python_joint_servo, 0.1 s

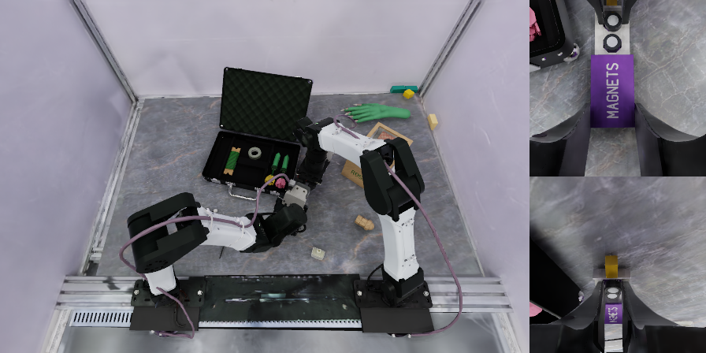R joints 29 124 92 -60 -2 58, 317 -92 22, -5 1 -100, -49 -87 1, 15. L joints -66 105 46 16 -30 -23, 230 -42 19, 71 -39 -59, -49 -87 -1, 38. Camera -112 15 859, 49 3 -87, 1 -100 -3
right.servo_j([0.498, 2.165, 1.605, -1.049, -0.034, 1.009])
right.gripper.move(0.015)
left.servo_j([-1.161, 1.825, 0.795, 0.286, -0.528, -0.408])
left.gripper.move(0.038)

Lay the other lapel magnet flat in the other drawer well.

right.servo_j([0.494, 2.166, 1.617, -1.053, -0.032, 1.013])
right.gripper.move(0.000)
left.gripper.move(0.000)
